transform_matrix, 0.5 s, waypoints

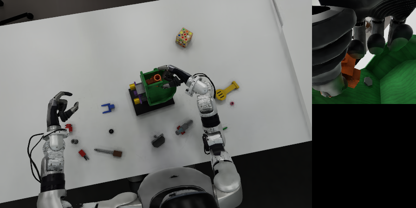R 386 -13 176, -19 92 -34, -98 -21 0, 31, tips -9 -78 133, -10 -121 133, 2 -77 89, 16 -82 84, 33 -86 75. L 358 283 205, 51 -75 -42, 85 49 17, 28, tips -6 76 134, -7 117 133, 3 80 84, 18 83 80, 32 84 73. Camera 136 38 864, 24 -4 -97, -17 -99 0
right matrix: 0.066 -0.979 -0.194 0.386 -0.330 -0.205 0.922 -0.013 -0.942 0.003 -0.336 0.176; gripper: 0.031; thumb: -0.009 -0.078 0.133; index: -0.010 -0.121 0.133; middle: 0.002 -0.077 0.089; ring: 0.016 -0.082 0.084; little: 0.033 -0.086 0.075
left matrix: -0.082 0.854 0.513 0.358 0.443 0.492 -0.749 0.283 -0.893 0.166 -0.419 0.205; gripper: 0.028; thumb: -0.006 0.076 0.134; index: -0.007 0.117 0.133; middle: 0.003 0.080 0.084; ring: 0.018 0.083 0.080; little: 0.032 0.084 0.073

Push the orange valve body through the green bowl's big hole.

right matrix: 0.069 -0.978 -0.195 0.385 -0.330 -0.207 0.921 -0.008 -0.941 0.001 -0.337 0.176; gripper: 0.017; thumb: -0.009 -0.077 0.133
left matrix: -0.082 0.855 0.512 0.358 0.442 0.492 -0.750 0.283 -0.893 0.165 -0.418 0.205; gripper: 0.031
